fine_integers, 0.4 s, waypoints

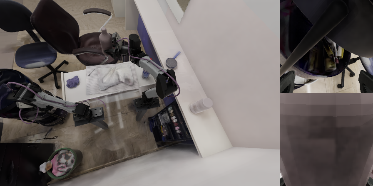R 311 -3 347, 41 91 -8, 91 -41 -1, 65. L 228 664 -32, 50 75 -43, 79 -19 58, 75. Camera -249 3 899, 35 -21 -91, -26 -96 12
31088,-256,34720,-15868,-10164,-14577,6541,22821,66399,-3163,-16919,-18932,-15770,7491

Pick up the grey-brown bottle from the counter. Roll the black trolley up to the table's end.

30919,-124,34645,-15824,-10271,-14496,5554,21987,67197,-9377,-14351,-18686,-11975,7474
